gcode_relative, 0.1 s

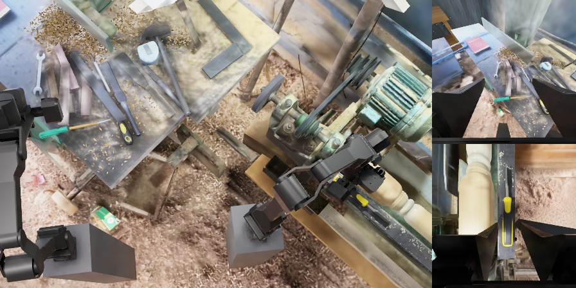R 86 -574 36, -27 -20 -94, -66 75 2, 38. L 357 287 282, 77 1 -64, 2 -100 2, 86. Camera -175 -137 1584, 27 -3 -96, -11 -99 0

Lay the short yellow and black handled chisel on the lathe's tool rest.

M2
